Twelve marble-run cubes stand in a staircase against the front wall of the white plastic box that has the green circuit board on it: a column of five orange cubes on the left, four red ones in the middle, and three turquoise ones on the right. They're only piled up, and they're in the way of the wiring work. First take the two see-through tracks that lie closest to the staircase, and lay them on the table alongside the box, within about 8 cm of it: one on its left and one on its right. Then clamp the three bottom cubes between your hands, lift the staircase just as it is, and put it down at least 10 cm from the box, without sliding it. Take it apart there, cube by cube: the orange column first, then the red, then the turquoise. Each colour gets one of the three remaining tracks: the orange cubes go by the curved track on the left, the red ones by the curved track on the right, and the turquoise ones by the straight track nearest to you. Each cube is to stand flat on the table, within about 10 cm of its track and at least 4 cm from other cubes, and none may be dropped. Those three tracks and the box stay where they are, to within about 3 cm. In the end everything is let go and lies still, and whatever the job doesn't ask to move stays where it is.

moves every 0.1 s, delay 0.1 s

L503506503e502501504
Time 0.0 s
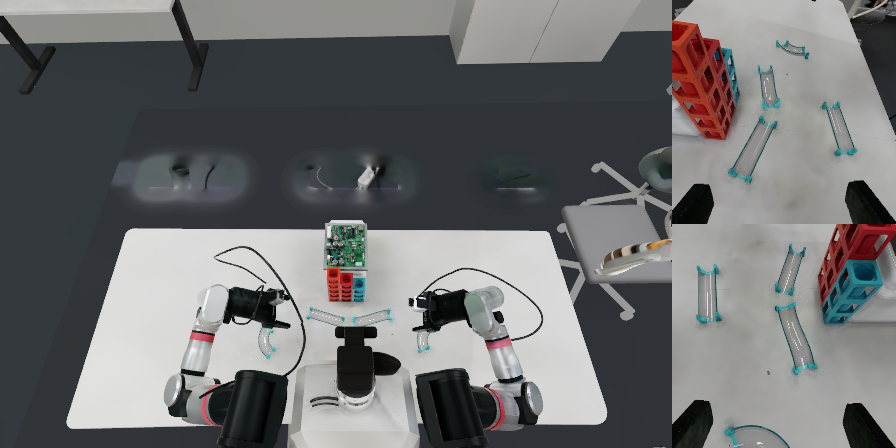C559 R560810345435576508508496600086e611777279 L456805347582557499506489401086e401775285

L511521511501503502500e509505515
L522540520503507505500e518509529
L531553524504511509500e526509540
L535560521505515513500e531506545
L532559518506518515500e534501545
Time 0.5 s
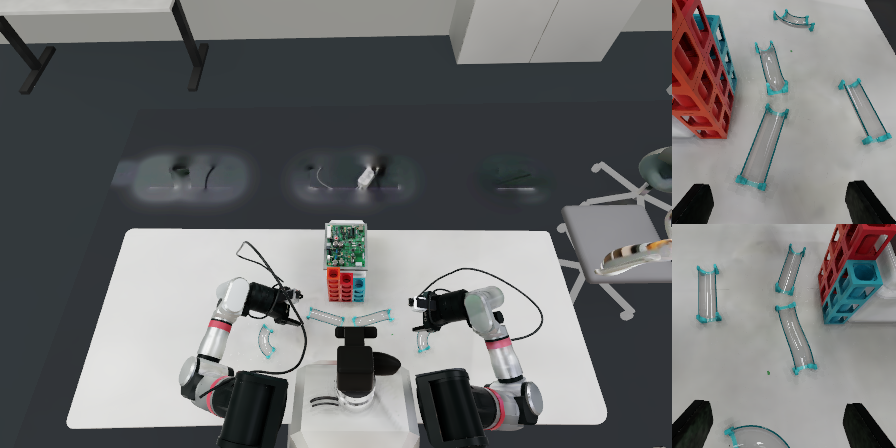C559 R560810345435576508508496600086e611777279 L465825355575565492495494400086e408778296

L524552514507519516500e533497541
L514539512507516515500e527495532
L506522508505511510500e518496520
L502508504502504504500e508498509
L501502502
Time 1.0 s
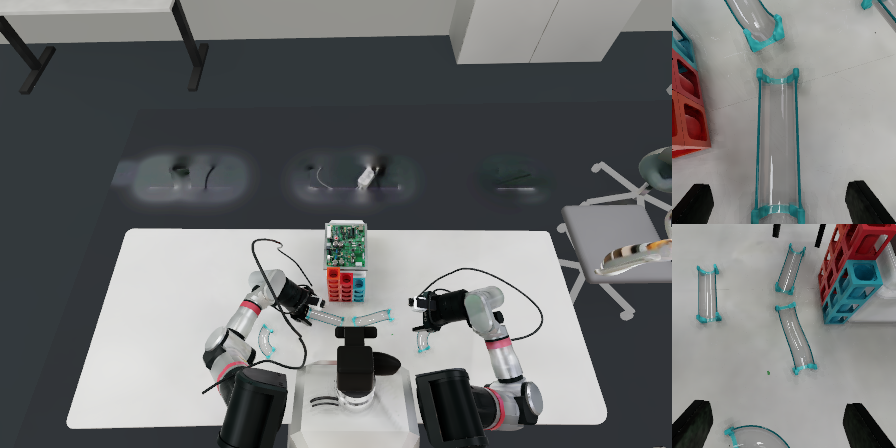C559 R560810345435576508508496600086e611777279 L474845360555582483470500405086e421777312

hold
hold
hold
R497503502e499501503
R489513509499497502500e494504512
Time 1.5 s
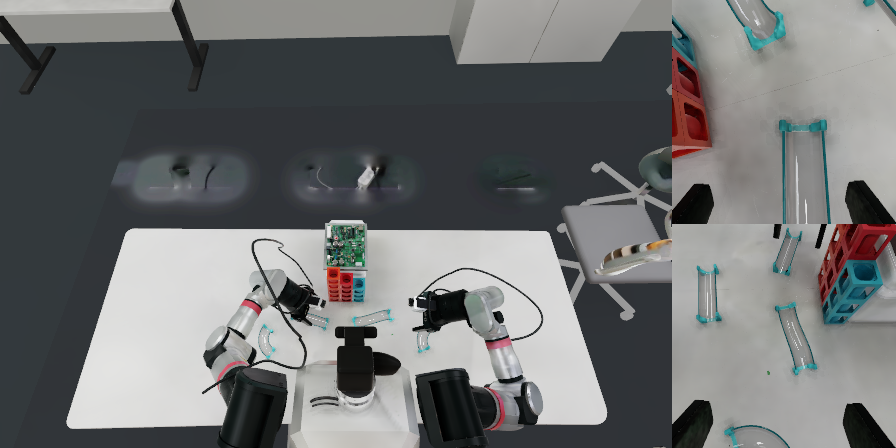C559 R560810346435576508508496600086e611777280 L474845361554582483470500405086e421777312

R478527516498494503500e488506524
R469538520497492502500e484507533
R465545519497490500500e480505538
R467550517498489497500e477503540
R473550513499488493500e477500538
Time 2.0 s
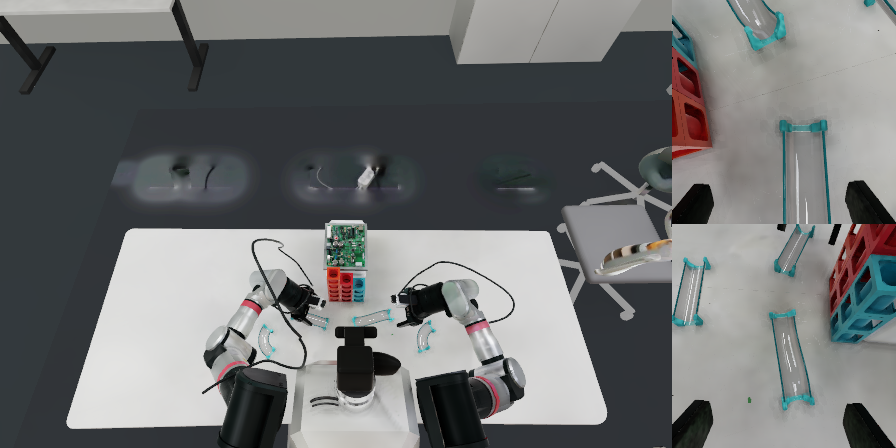C559 R547828354434575497494499600086e604779293 L474845361554582483470500405086e421777312

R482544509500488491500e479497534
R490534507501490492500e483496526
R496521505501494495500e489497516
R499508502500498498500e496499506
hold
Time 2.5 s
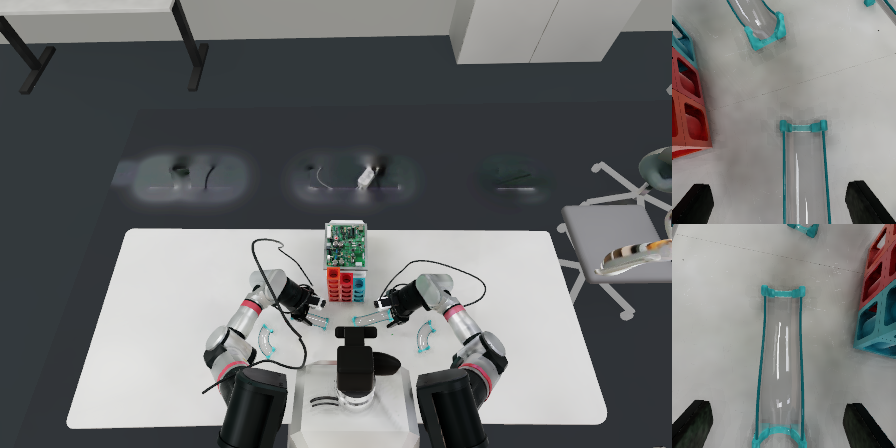C559 R541845358444582487478500598086e595778307 L474845361554582483470500405086e421777312

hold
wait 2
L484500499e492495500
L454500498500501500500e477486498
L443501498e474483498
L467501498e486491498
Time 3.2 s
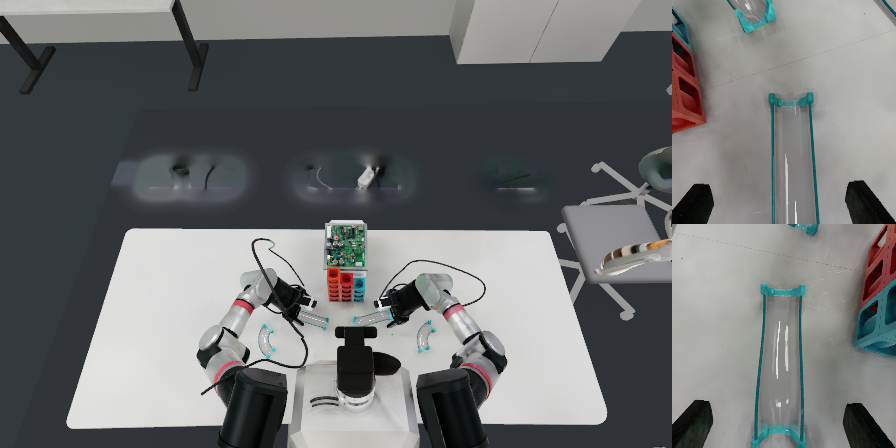C559 R541845358444582487478500598086e595778307 L463845360555582482468501405086e417774312

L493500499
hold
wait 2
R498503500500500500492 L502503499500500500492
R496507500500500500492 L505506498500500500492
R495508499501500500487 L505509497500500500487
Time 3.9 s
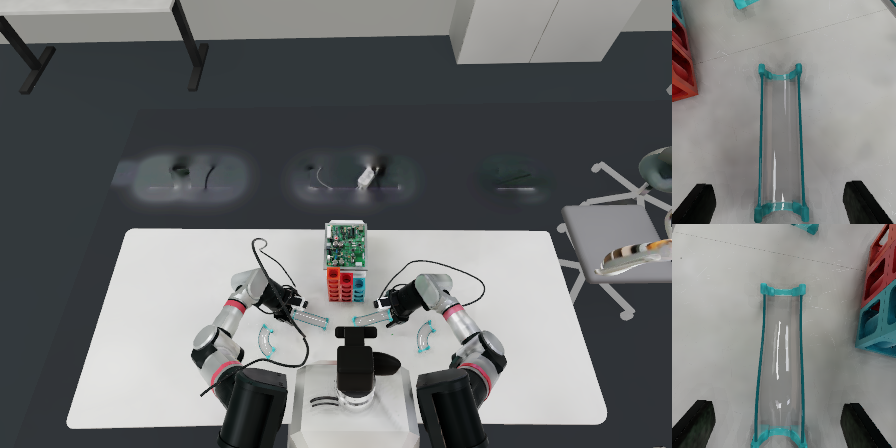C559 R540846358444582487479501598081e595778307 L459846360554582482469500405081e414772312

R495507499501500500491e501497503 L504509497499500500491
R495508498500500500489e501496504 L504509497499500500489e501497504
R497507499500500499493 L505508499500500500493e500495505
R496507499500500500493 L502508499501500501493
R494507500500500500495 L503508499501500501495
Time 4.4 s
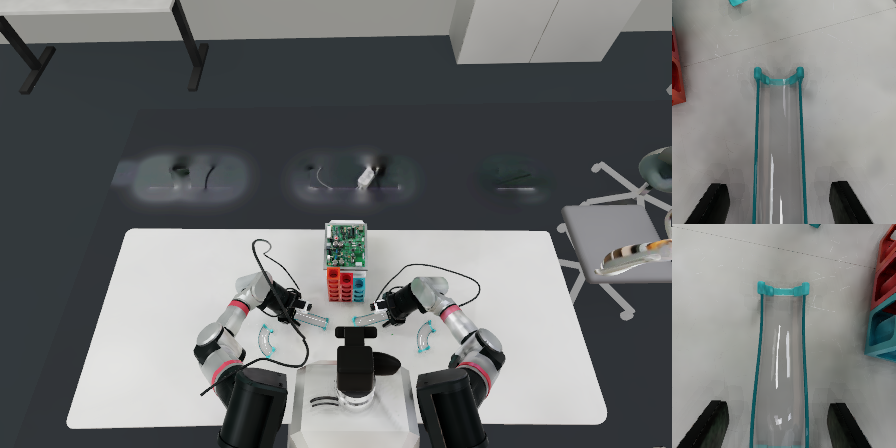C559 R538850357444582488479500598064e594778308 L462850359555582482469500405064e416773313

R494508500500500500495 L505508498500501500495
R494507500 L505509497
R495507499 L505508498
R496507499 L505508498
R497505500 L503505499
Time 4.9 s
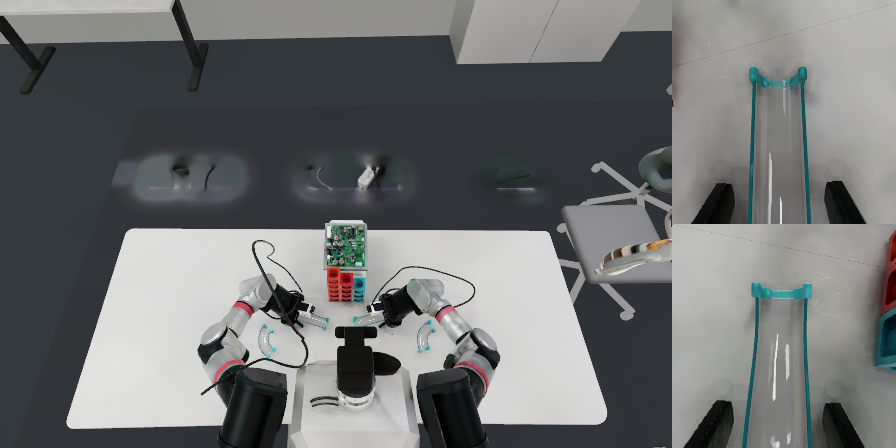C559 R535854357444582487479501598058e591780309 L464854358555582482469500405058e418774313

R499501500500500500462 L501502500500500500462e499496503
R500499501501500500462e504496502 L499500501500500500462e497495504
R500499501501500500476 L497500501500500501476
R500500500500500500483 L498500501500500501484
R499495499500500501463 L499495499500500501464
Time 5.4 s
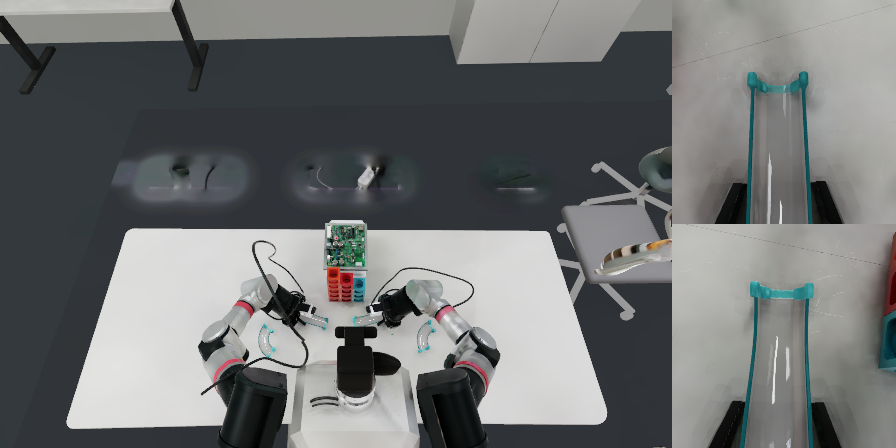C559 R535855357445582488479500598037e591779309 L465855358555582482469500405037e418773314

R500490498500500500463 L499491498500500500464
R501488497500500500463 L499489497500500500464
R501488497 L499488496
R500488497 L499487496
R500487497 L499488496
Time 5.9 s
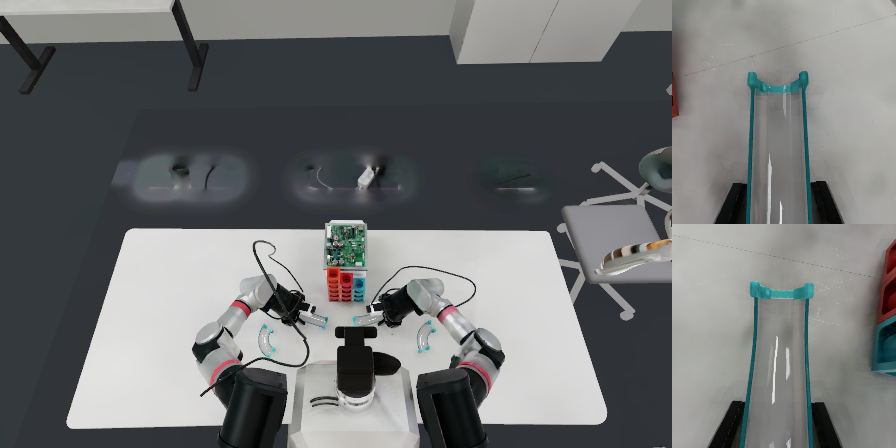C559 R534850356444582487479500598037e594778308 L465850357554582482469500405037e414772312

R500493498 L500493498
R500498499 L500498499
hold
hold
R505499501500501500490 L499499504
R510499503500503500490 L497500509
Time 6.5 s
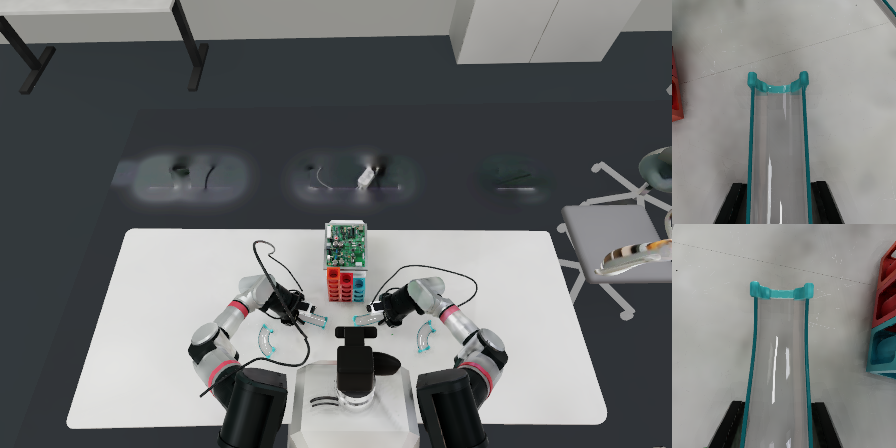C559 R535847355444582488479500598037e596777308 L464848357554582482469500405038e412771312

R513500505500504500490 L498500513500498500490
R513500505500504501490 L499499513500496500490
R513500506500507500490 L499499513501494499490
R513501506500510500490 L499499513501491499490
R512500507500512500490 L499500513500487500490
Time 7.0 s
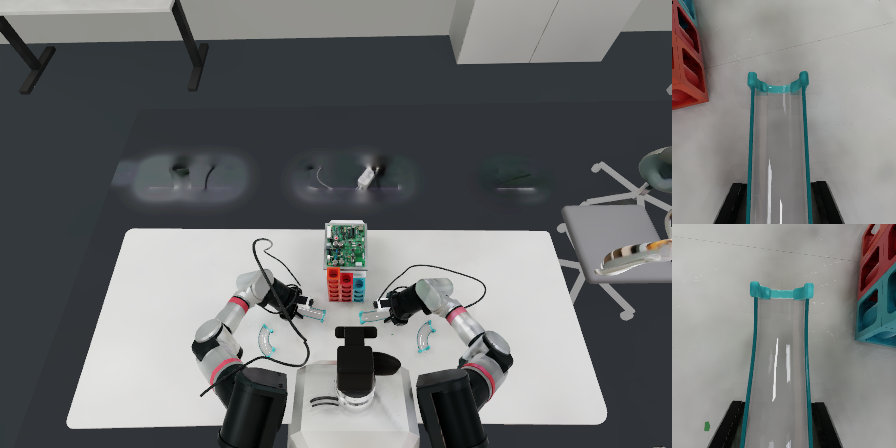C559 R541847358443582493488501599037e599776305 L463848363555582486476500403038e414770314

R512500507500513500490 L498500512500485500490
R511500509501514500490 L497500512500485500490
R511500509500516500490 L496501512500484500490
R509500510500517500490 L497500512500484500490
R507500511501518500490 L497500512500484500490
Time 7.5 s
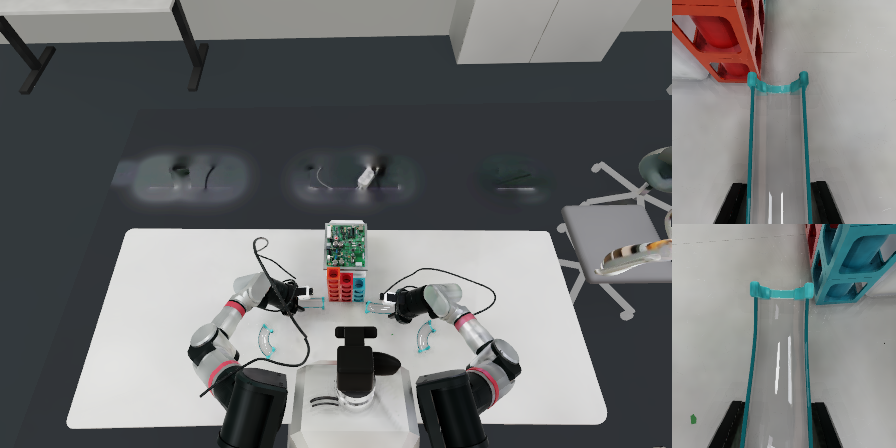C559 R547847362443582508516501599037e603777300 L462848369557582502504499400038e412771311

R505500512501518500490 L498500512501484500490
R504500513500518500490 L498500512501484500490e492497495
R501499513500518500490 L498500512500483500490e493496496
R498499513501517500490 L498500512500484501490
R497499513501516500490 L499500511500485501490
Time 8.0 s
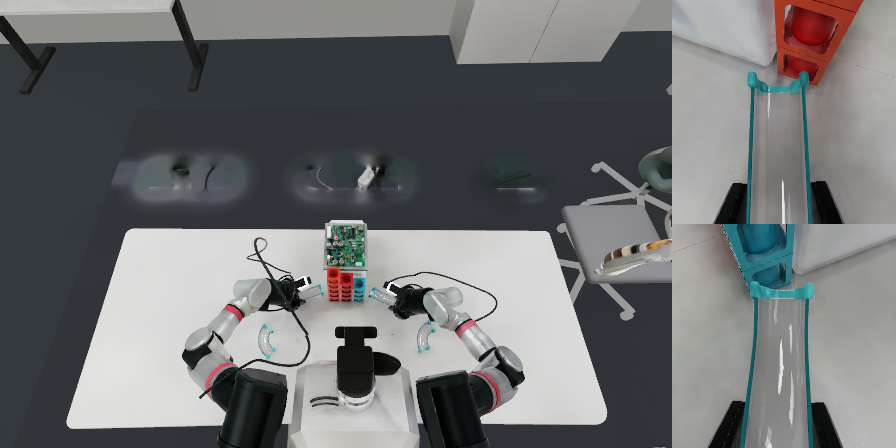C559 R549847369450582527549501587037e604778296 L461847376554582520536499407038e408770308

R496499513501515501490 L500501511500484500490
R495500513501514501490 L500501511501484500490
R495501512500514500490 L501501511501485500490
R494501513500513500490 L501502511500486500490
R493501513501512501490 L503503511500486500490
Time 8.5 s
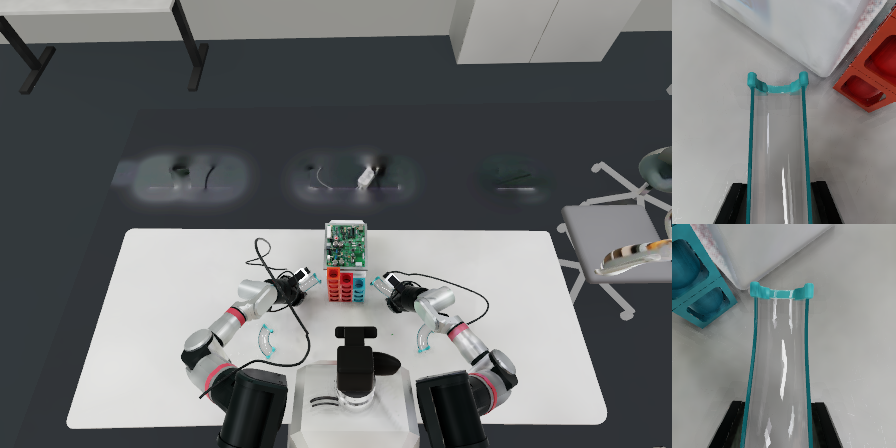C559 R548848376461583540572500570037e600782295 L460848383545582535563500422038e408771307

R494501513501512501490 L505502512501486500490
R495502512500511500490 L506501512501486500490
R495502513500511500490 L506501512500486499490
R494502514500511501490 L506502511500487499490
R494502513500511501490 L504503511500487500490
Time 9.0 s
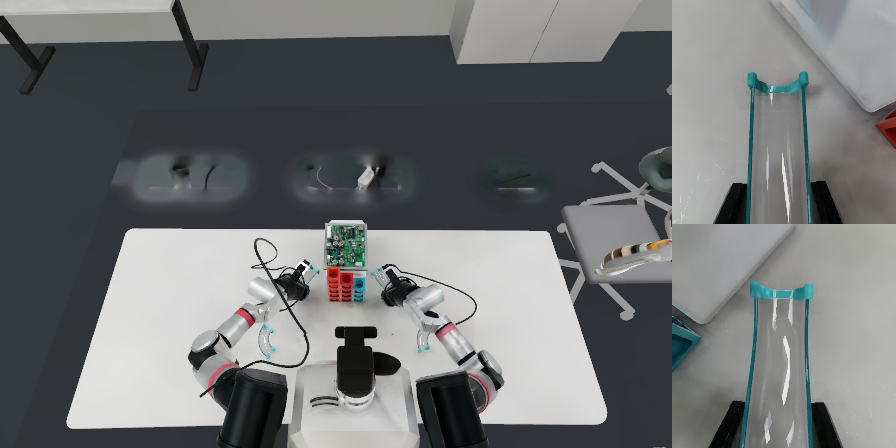C559 R546849383470582549586500552037e592786296 L462849389533582546582500442038e413774307

R495501513501510500490 L504503511500487500490
R495501513501510500490 L505503511500487500490
R495502513500510500490 L506502512500488500490
R494502513500509500490 L507502512501488500490
R495501514500509501490 L506501512501488500490
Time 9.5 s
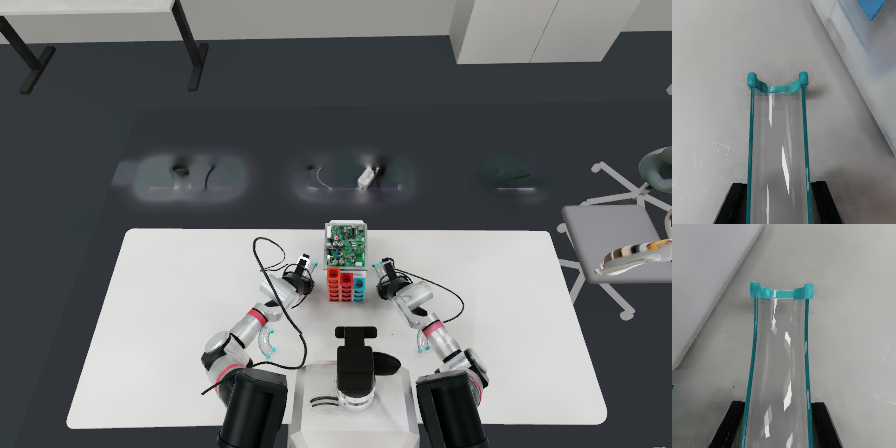C559 R544850390481582554594500533037e583789298 L463851395521582553593500464038e421779308

R496501514500510501490 L507502511500489499490
R496501514501509500490 L507501512500489499490
R495501513501508500490 L507502511500490500490
R496501513500508500490e492494515 L507502510500491500490
R497500509500505500490e500493513 L505501506500495500490
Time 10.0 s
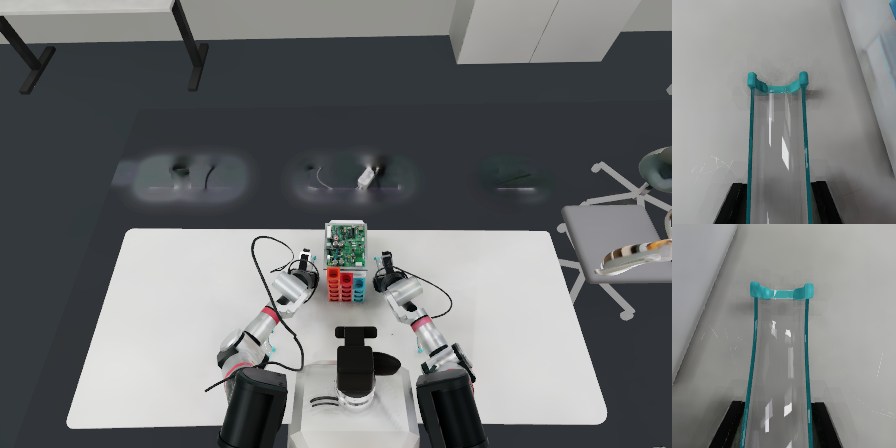C559 R543852396491582556599501516037e575790303 L465852401509582556599500484038e430782311

R499502507501502499490 L504503504500497500490
R499506506501502500490 L502506504500496500490
R497507504 L503506503
R498507502 L503506502
R499504501500500500521e506494507 L502503501501500500521
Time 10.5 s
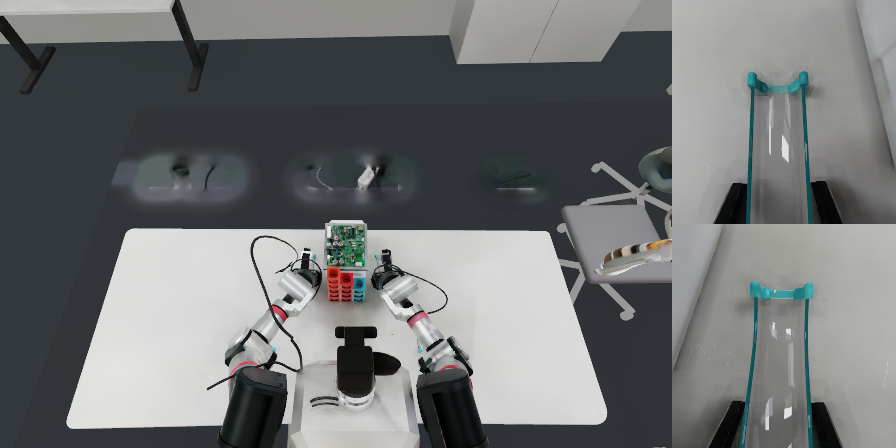C559 R543854399494582557599500511037e573788307 L467855403506582557600500490038e435783312

R499501500500500500521e509493508 L501502500500500500521
R500500500500499499518 L501501499500500500518e496496504
R498499501 Le495495505
R498499501 L501498502
L502498502
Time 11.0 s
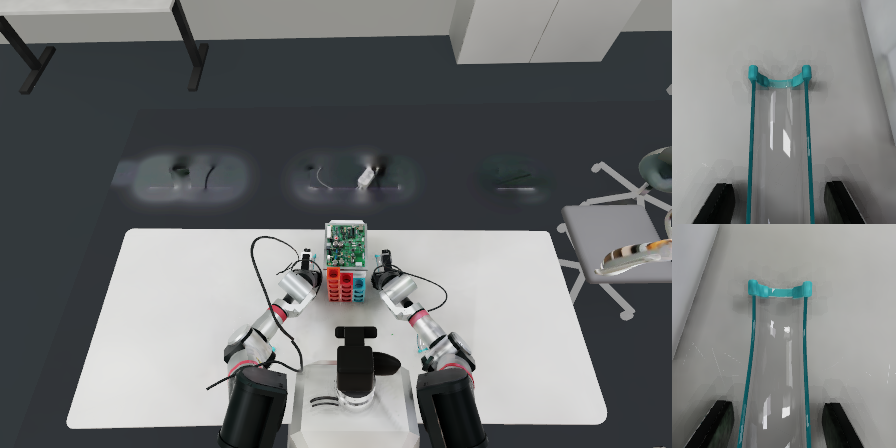C559 R543855399494582557599500510058e575787308 L466856402505582557600500491058e435782313

R499494500 L502494500
R500489500e511494505 L500490500
R500487500e512493505 L499488500
R500487501 L498489499
R499487501 L499488499
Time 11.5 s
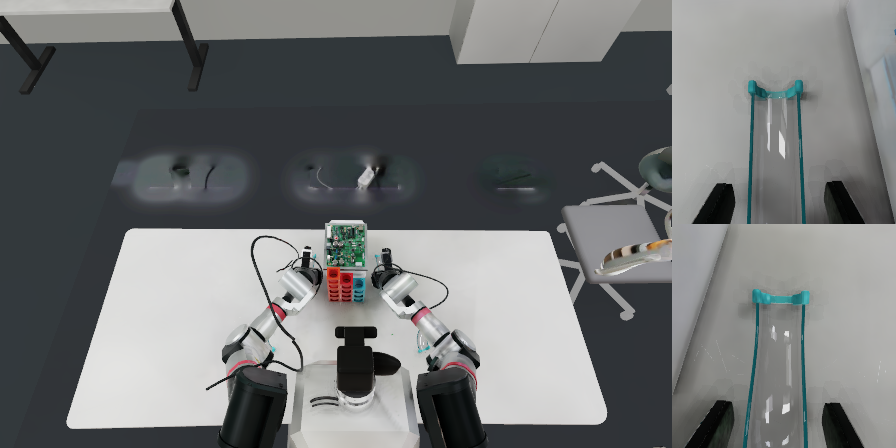C559 R543851399494582557599500510058e578785309 L467851403506582557599500490058e433781313

R499486501 L499488499
R500491501 L499493499e492494504
R500497501 Le494495504
hold
hold
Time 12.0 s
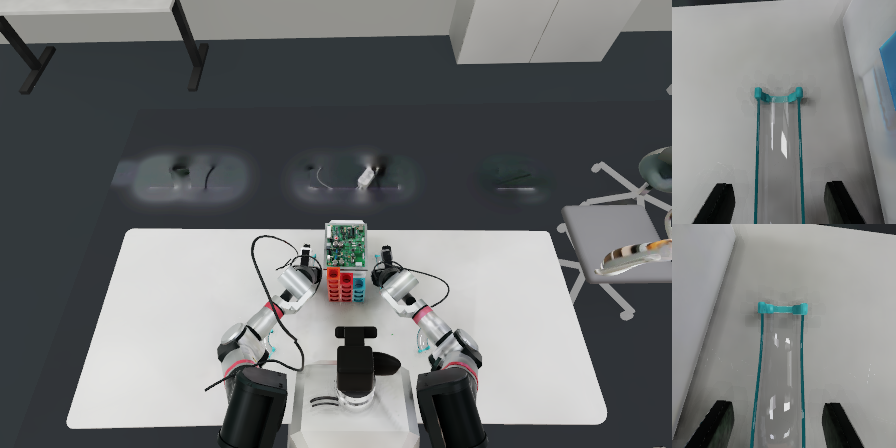C559 R542847399494582557599500511058e580784310 L467847403506582557600500490058e430780314

hold
hold
hold
hold
R503497497502496499500 L497498496502507502500
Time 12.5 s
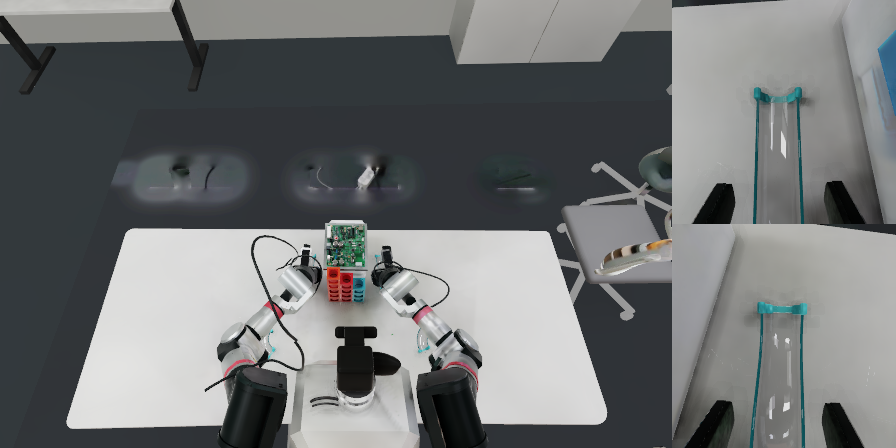C559 R542847399494582557599500511058e581784309 L467847403506582557600500490058e429779314

R506494494503492497500 L494496492505513505500
R508495491503490496495 L490498488505515507491
R506495491504488496495 L491499487505516507491
R506496490505486495491 L492499487505515506486
R505496489506485494493 L492501486505515506490
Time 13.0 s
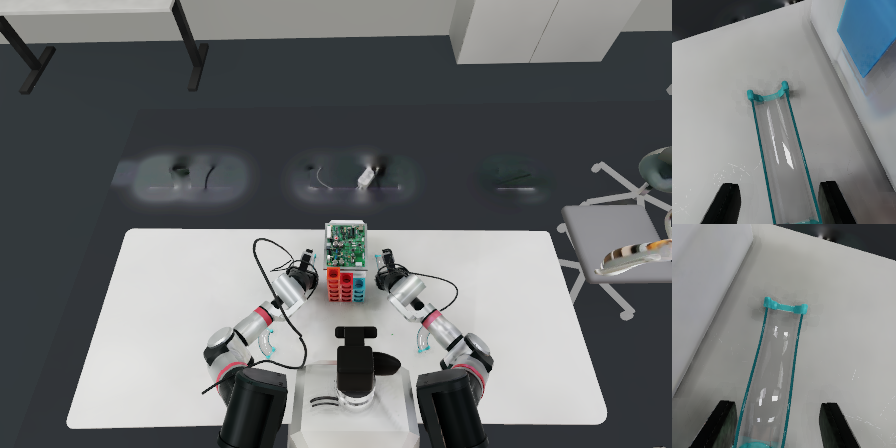C559 R545844396488579561596493527052e588783306 L465845399513577562594511467048e420778310

R503498487506485494490 L493502486506516506485
R502499486505485494493 L493503486506516506490
R501499487505485494490 L494504485505515507485
R500500487506485494492 L495504486505515507490
R498501486506485495489 L498505486506516507485
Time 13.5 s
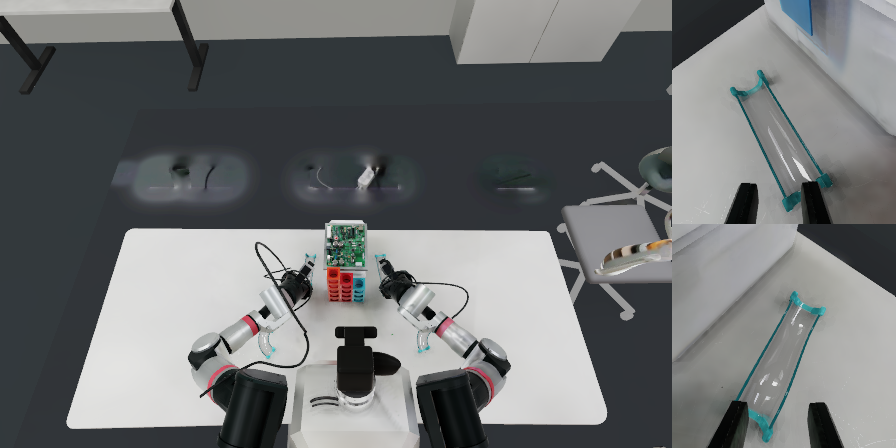C559 R546842390479573565584479551037e598780301 L462845392524572565578525443025e411775305

R497502486505485494493 L498505486506516507489
R496503488505485494490 L500506486506516507489
R494503488506485494493 L501506487506516507494e494499492
R494504488506485494491 L504507487505516507492e496500494
R493504489505485495494 L504507488505515506500
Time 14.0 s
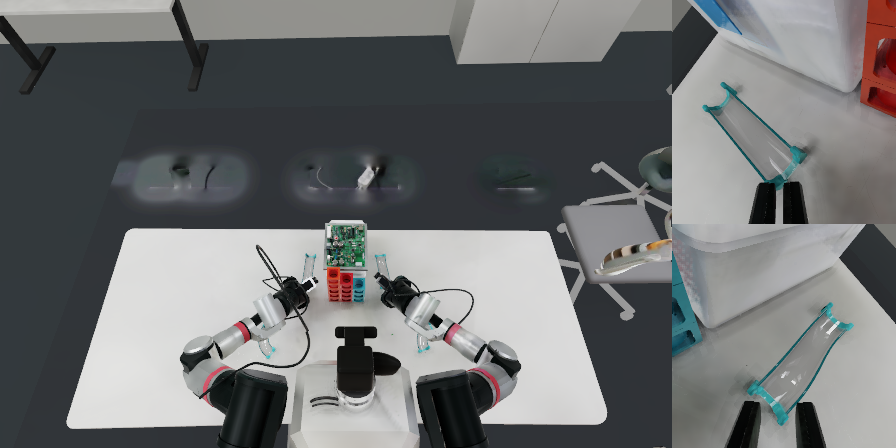C559 R544843384468569565564465568021e604777299 L463847386536568564554541427002e406772302

R492505491505486495500 L505507490505515506500
R492505493505486494500e501499500 L507506493505515506500
R491506493505486494500 L509505495506513506500
R490506494505487496500 L509505495505512506500e503501503
R490506495505487495500 L511506495504512505500
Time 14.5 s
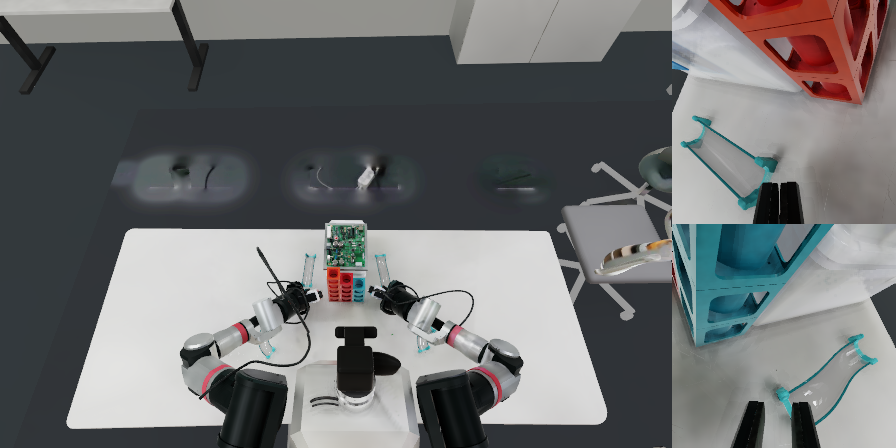C559 R539845380458566562540453578017e605775299 L468849381546566560528553420000e405770304

R491506497504489495500 L511504497504510504500
R494503499502493497500 L507502499503506503500
R494503500502494497500 L507502499502506502500
R493504500504492497500e496501504 L508503499502507503500
R492504499503492497500 L507503499502506503500
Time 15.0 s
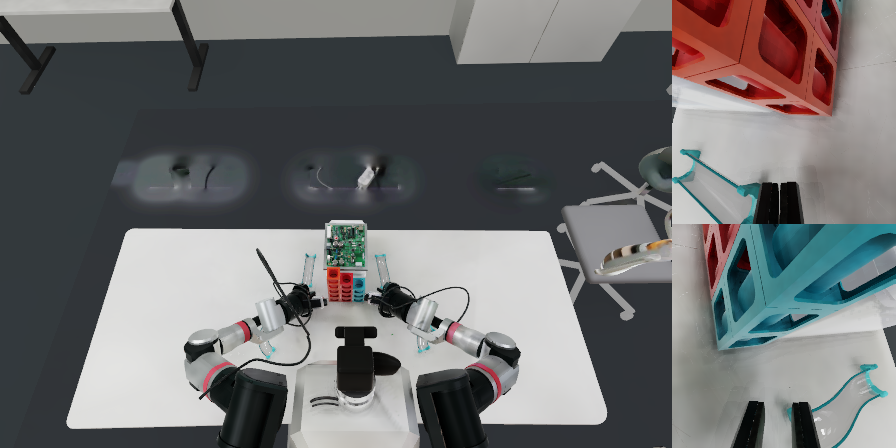C559 R535848379452565558523445580017e604773303 L472851380551565556513559420000e407770306

R494504499502494498500 L508502500502505502500
R493503501502495498500 L507502500502505502500
R494504500502495498500 L507502500502504502500
R494502500502495498500 L506502500502504502500
R496503501501497498500 L506502500501503502500
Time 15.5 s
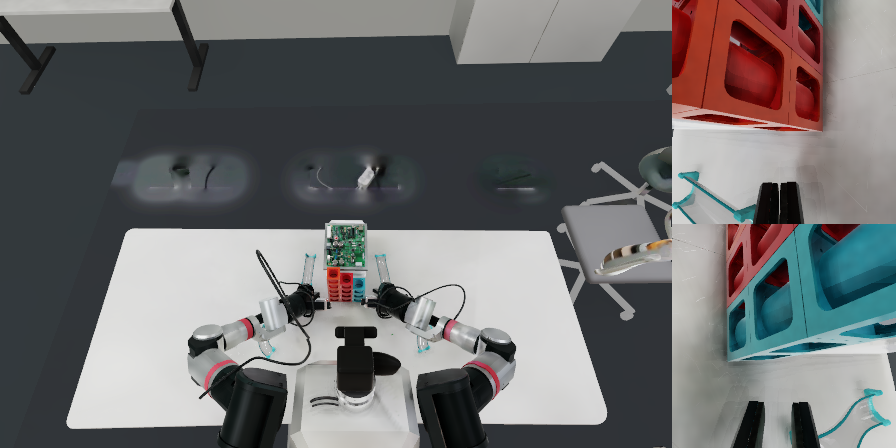C559 R532849379448565556513441580017e603773306 L476852379554565554504562421000e409769309

R495503501501498499500 L504502501501503501500
R495503500501498500500 L504502500501503501500
R496502500501497499500 L503502500501502502500
R496502501 L504501500501502501500
R496501501 L504501500
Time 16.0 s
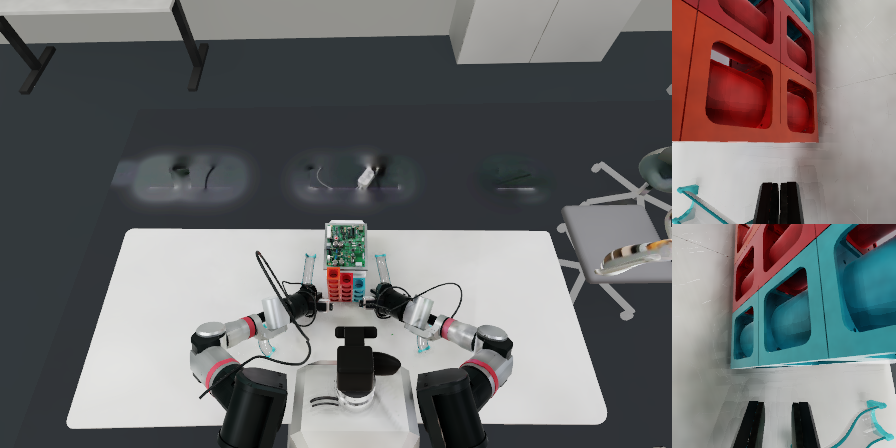C559 R530850379447565555508440579017e601773308 L479852379555565552499563422000e410769311

R497501500500499500500 L503501500501502501500
R498502501501498499500 L502501500
R498502501 L502502501
R497501500 L503502501501501501500
R497501500 L503501500501502501500
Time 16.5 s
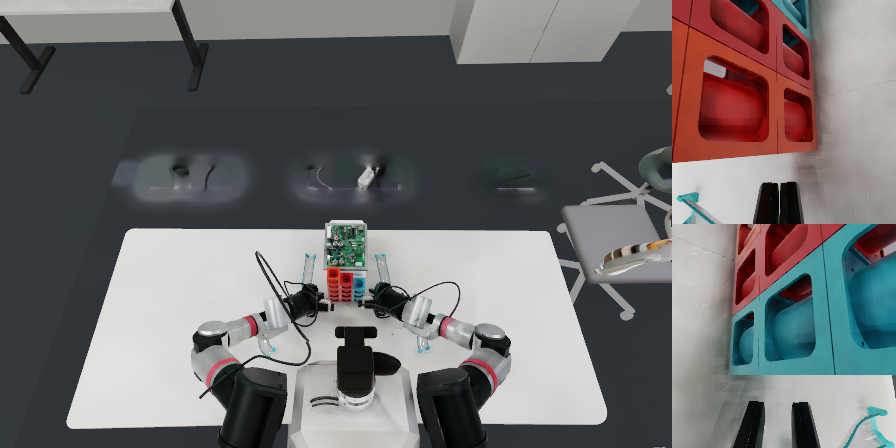C559 R529851380447565554507439579017e600773309 L480852379556565552497564423000e411769312

R498502501 L502501500
R498502501500499499500 L502501501501502501500
R497501501 L502501500
R497501501501498500500 L502501500501501501500
R497501501 L503502500501502501500
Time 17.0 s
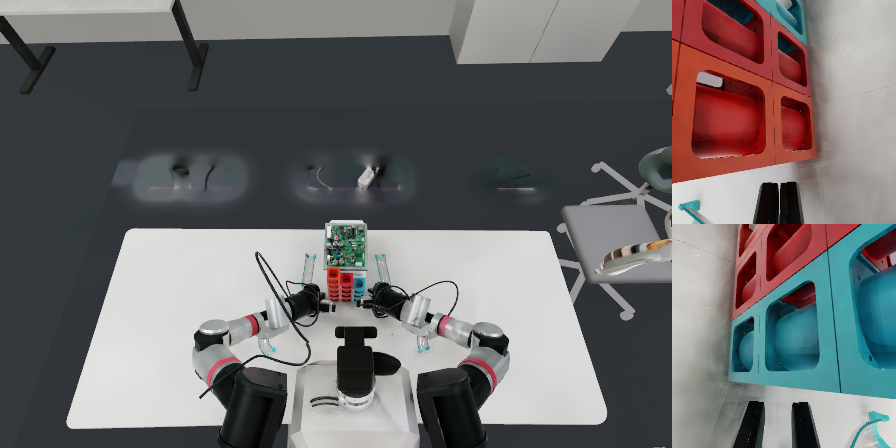C559 R528851380446565554506439579017e599773310 L481852379556565551494565424000e412769313

R498502500 L503502500
R498501500
hold
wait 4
R497500500 L502500500
R495499500 L504500501
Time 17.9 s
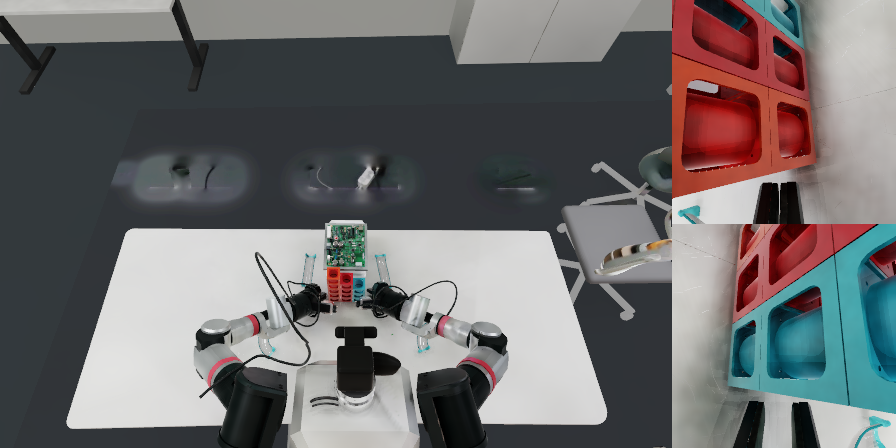C559 R527852380446565554505439579017e598773310 L482853379557565551493565424000e413770313

R495499501 L505499501
R495498501 L504499501
R497499501 L503499500
R497499501 L504499500
R497499501 L504499500
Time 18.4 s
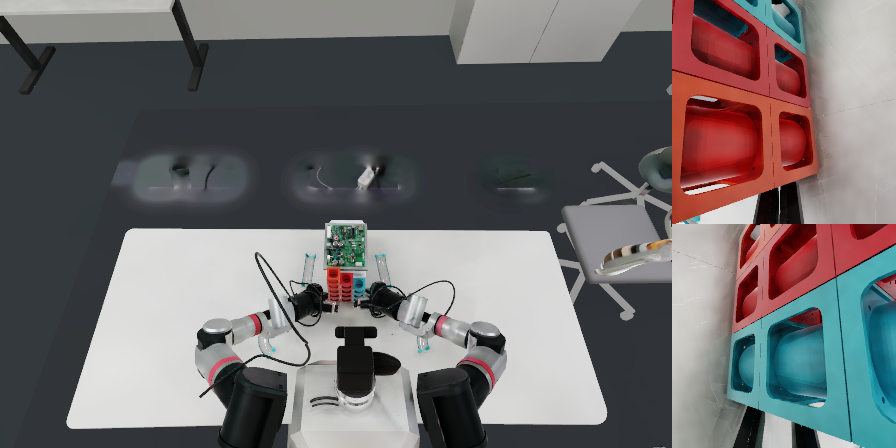C559 R525852380446565553505439579017e597774310 L484853380556565551493565424000e413770313

R497499501 L504499500
R498499501 L504499501
R497499500 L504499500
R497499500 L504499500
R497499500 L504499500
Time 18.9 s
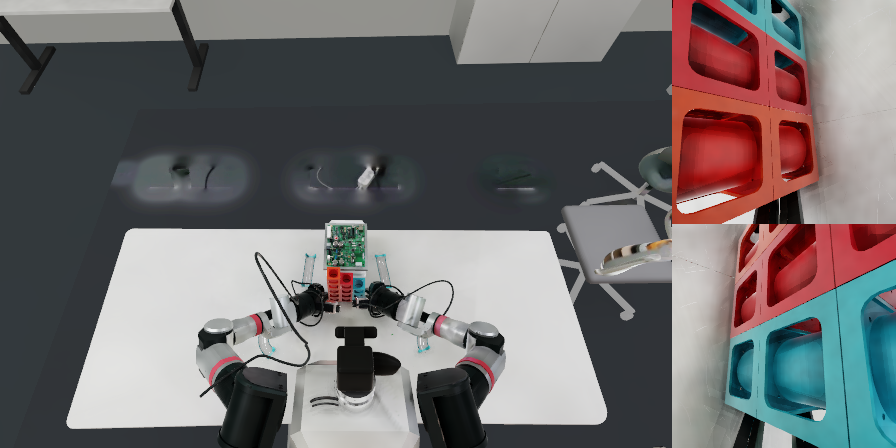C559 R524852381446565554505439579017e597774311 L485853380556565551493565424000e414770314

R496499500 L505499499
R495499500 L506499499
R494499499 L507498499
R494498499 L507498499
R493498499 L508498498
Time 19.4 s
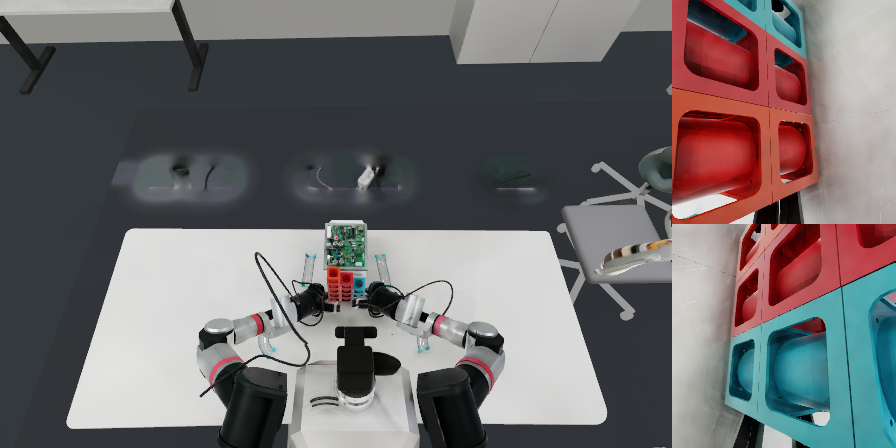C559 R524852381447565554505439579016e596775311 L485853380555566551493565424000e415771314

R492498499 L509498498
R491497499 L510498498
R491497499 L510497497
R491497498 L510497497
R491497498 L510497497
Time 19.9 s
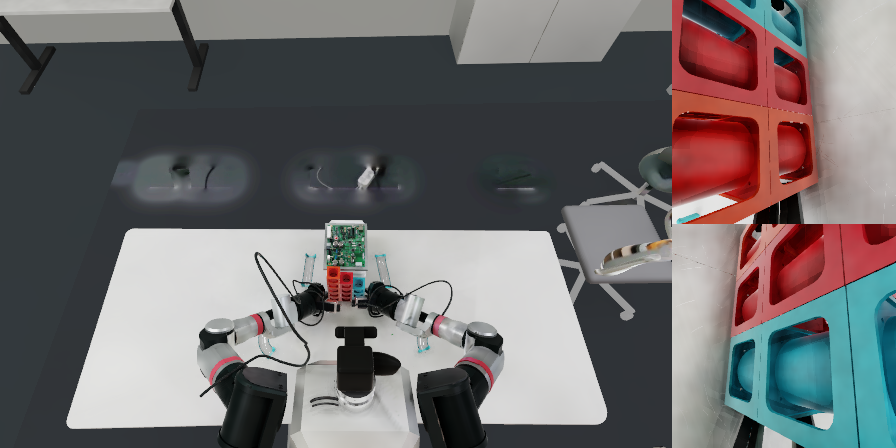C559 R524852381447566554505439579016e596775311 L485853380555566552493565424000e415771314

R491496498 L510497497
R491496498 L510497497
R491497498 L510497497
R491497498 L510497497
R491496498 L510497497
R491496498 L510497497
R491496498 L510497497
R491496498 L510497497
R491496498 L510497497
R491496498 L510497497
R491496498 L510497497
R491493498 L510493497
R491489498 L510490497
R491486499 L510486497
R491485500 L510485498
R492484500 L510485499
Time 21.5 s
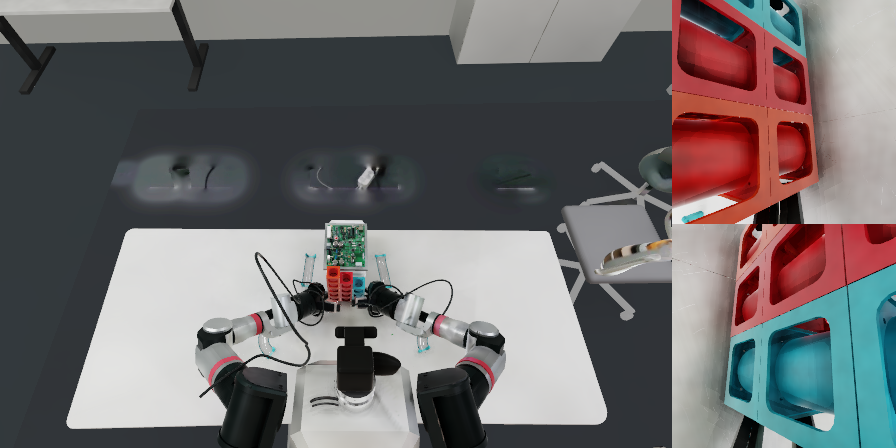C559 R524850381448566554504439579016e597774311 L485851380554566551492565424000e413769314

R491484500 L510485499
R491486500 L510486498
R491487499 L510487498
R491489499 L510490498
R491492500 L510492498
